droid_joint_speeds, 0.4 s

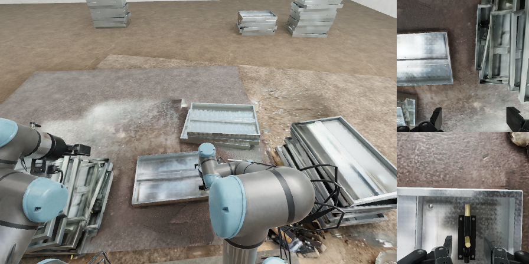R joints 97 -74 124 -140 -90 -86, 450 -116 35, 0 0 -100, -100 -5 0, 47. L joints 72 -126 110 -102 -82 -16, 376 363 449, 49 -1 -87, -1 100 -1, 88. Camera -71 -48 1001, 69 -4 -72, -6 -100 0

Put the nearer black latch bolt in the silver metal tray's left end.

[0.00, -0.11, -0.05, 0.17, 0.00, 0.00, 0.47, 0.00, 0.00, 0.00, 0.00, 0.00, 0.00, 0.00]
